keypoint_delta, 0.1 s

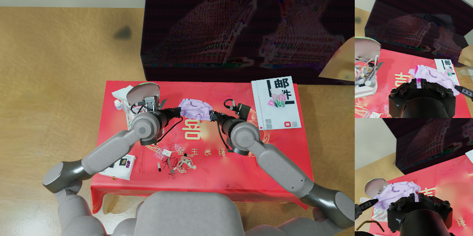R 135 1028 471, -28 72 63, 90 42 -7, 9. L -1 1026 486, 39 72 58, 90 -43 -8, 10. Camera 1426, -1 92 40, 100 1 0

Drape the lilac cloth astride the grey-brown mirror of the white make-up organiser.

R462470526499501499483494502 L461472513484502509501494506
